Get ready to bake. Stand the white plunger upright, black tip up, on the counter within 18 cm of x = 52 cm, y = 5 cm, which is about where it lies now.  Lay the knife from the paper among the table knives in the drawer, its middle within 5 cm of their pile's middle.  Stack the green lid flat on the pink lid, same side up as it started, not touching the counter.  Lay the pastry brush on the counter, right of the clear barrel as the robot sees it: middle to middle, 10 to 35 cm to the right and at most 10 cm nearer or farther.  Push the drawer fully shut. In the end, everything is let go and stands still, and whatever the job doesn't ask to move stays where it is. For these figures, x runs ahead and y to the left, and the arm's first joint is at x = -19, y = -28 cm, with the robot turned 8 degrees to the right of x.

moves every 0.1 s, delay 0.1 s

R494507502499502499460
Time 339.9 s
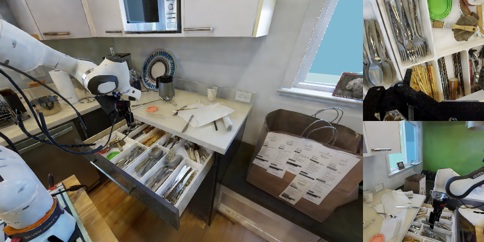C532 R417611420483596520434473570088e367505313

R487514503499504497460
R474529507497509494460
R463542510496512491460
R453554512494515489465
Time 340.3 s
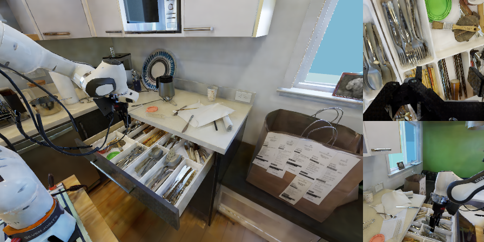C532 R413616422486597519436476573060e367505314

R447561513494517487475
R445564513494519487485
R447564514494519487495
R464546511496514491500
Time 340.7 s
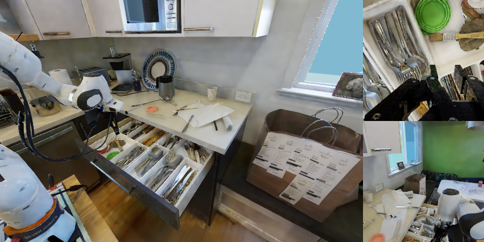C532 R393635425504599513448491585029e366506322

R471542512497513493500
R475540513497514493500
R479535513498512494500
R480530515499510496500
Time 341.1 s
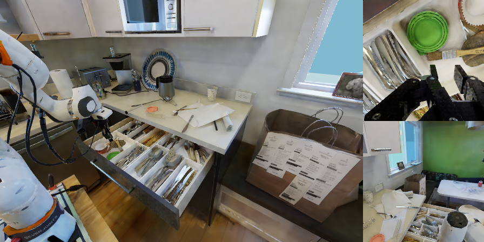C532 R383648426514599507458499591029e370507332

R488518514500507498500
R497509512500505499500
R501503509
R503500506
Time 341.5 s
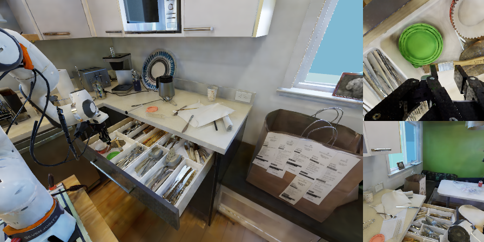C532 R379653428516599506463500593029e373509339

R504499504
R504499503
R504499503
R503500501
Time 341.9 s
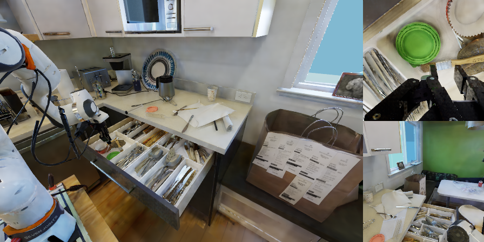C532 R380652429516598507464499593029e374509340

hold
hold
hold
hold
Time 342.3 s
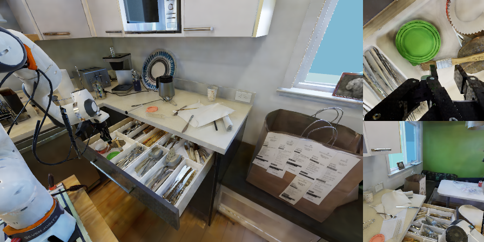C532 R380652429516598506464500593029e374509340

hold
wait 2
R500507500
R500515500
R499531500
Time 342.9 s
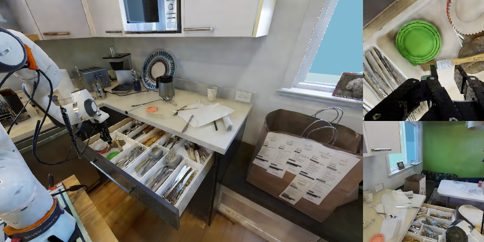C532 R380653429517598506464501593029e375510341

R499545501
R498552503501500503500
R494555504501500504500
R492547505501500505500
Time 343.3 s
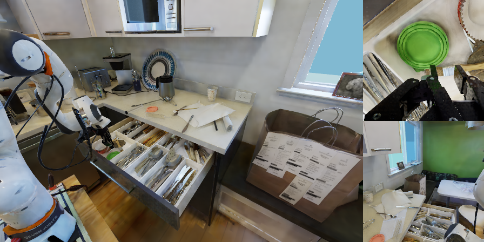C532 R382665428520598505464502593029e381514349

R491537506501500504500
R491526506501499503500
R492519506
R492511505502499502500
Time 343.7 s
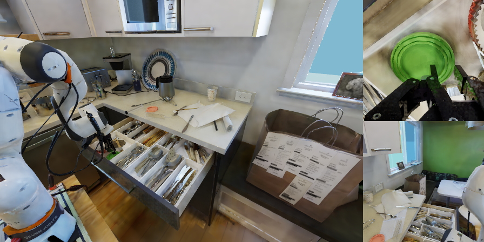C532 R382674428518598504464503593029e386519357

R493507505502499502500
R493503504502499502500
R494502503502499502500
R493502502502499502471
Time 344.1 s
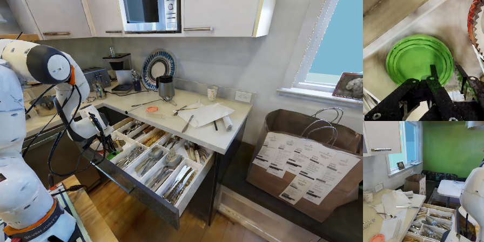C532 R382675429518598504464503593029e387520359

R493502502502499502471
R494502500502499502473
R496501499501500501483
R496501499501500501485
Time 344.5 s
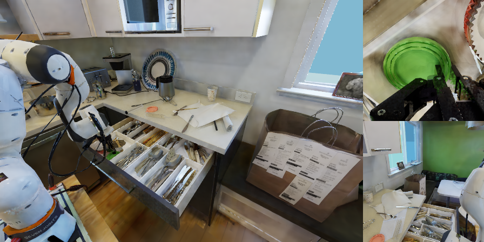C532 R381676429517598505464501593016e386520359

R496501499501500501485
R496501499501499502485
R496501499
R496501499
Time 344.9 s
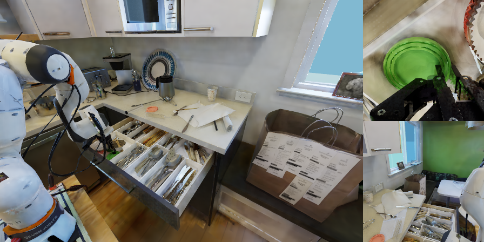C532 R381676429517598506464501593015e386520359

R496501499
R496501499
R496501499
R496501499
R496501499
R496501499
R496501499
R496501499
R496501499
R496501499
R496501499
R496501499
R496501499
R496501499
R496501499
R495491498
R494482497
R495466499
R499452500500497500490
R508434503500494499490
R517421504500491497490
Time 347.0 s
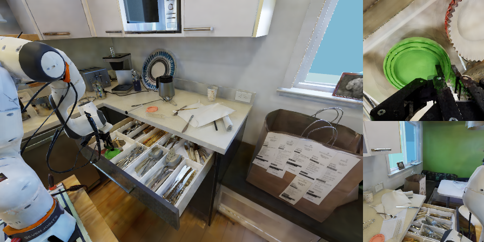C532 R378669433514599507464498593015e384517355

R525416511500490496490
R530415516500489495490
R533423526499488495490
R534430536498487496490
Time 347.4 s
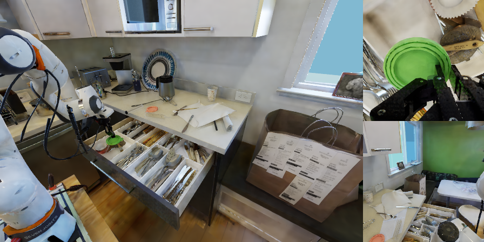C532 R385643442515598513454496589015e377510342

R535439546498487498490
R535447553498488500490
R537457560497488501490
R538465565497488501490
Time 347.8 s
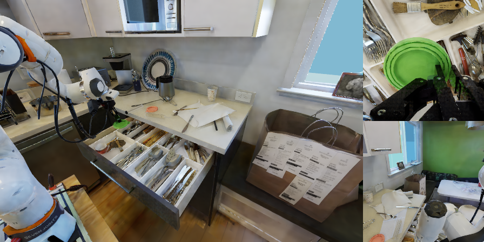C532 R395624457519597517444496583015e377510341

R540478571497488502490
R543488575497487502490
R546499578497487502490
R546507581497487501490
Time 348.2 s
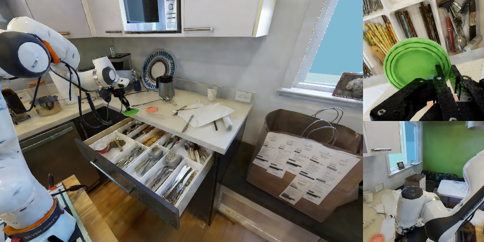C532 R406617474517597519436496577015e384515350

R546511583497488501490
R544513584498488501490
R539512578498488501490
R537510573498489501490
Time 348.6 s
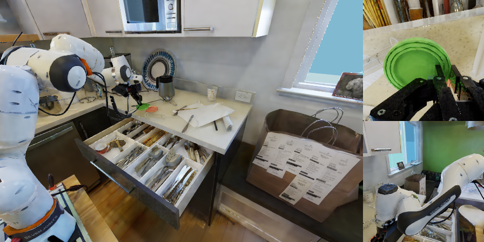C532 R421620499516596521428497569015e395531368

R529507558498491501490
R522504546499493501490
R514500530499495501490
R508498517499497501490
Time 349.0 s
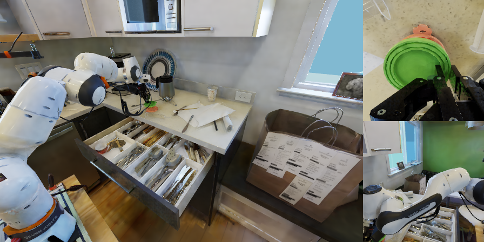C532 R428622512515596522424497565015e398546379

R504495508498498501490
R502494503498498501490
R502494500498498501490
R502495499498498501490
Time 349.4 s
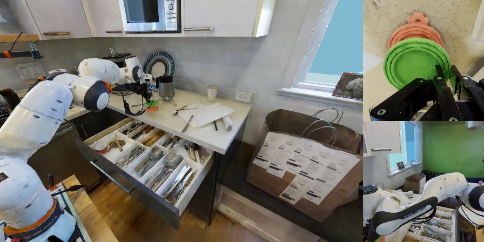C532 R429623515514596522423497564015e398552383

R501497499
hold
R498500500
R497501500
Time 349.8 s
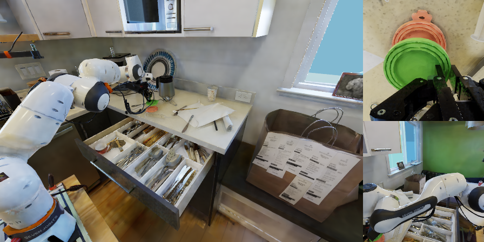C532 R430621515514597521422498563015e398553383

R497501500
R498500500
hold
hold
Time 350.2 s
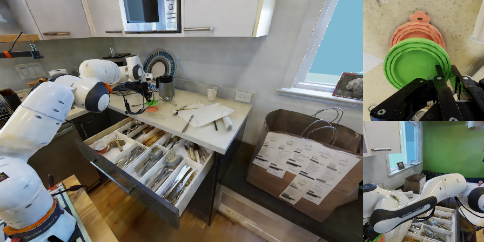C532 R429622515513597521422497563015e398553383

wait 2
R499508499
R499517499
R498524499
R498527499
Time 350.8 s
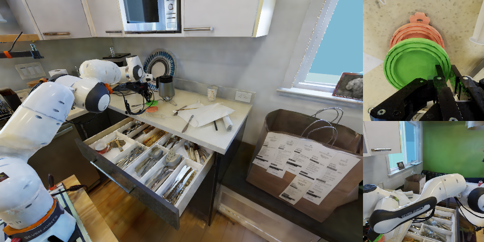C532 R429624515512597520422497563015e398554384

R499524501
R501520501
R502512501
R503506501502500498490
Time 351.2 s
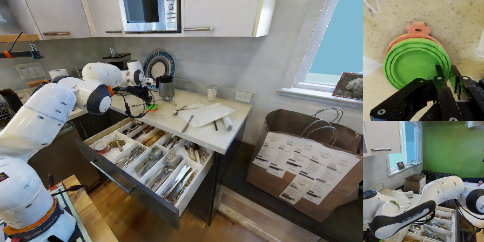C532 R428631515511598519422497562015e398556384

R503502501502500498490
R503501501502501498490
R503501501502500498514
R503501501502501498510
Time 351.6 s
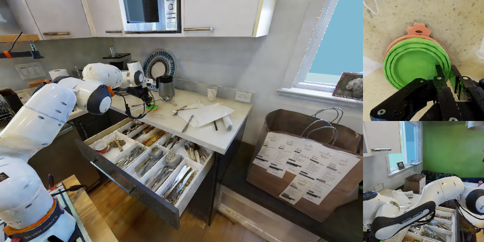C532 R428631515512597519422497562015e398556384

R502501500502501498510
hold
R500499498
R500497497
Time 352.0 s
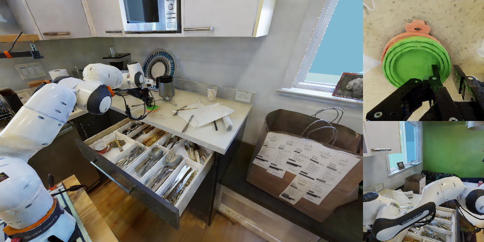C532 R428632516512597521422496562025e398556384

R501496497
R501497498
hold
hold
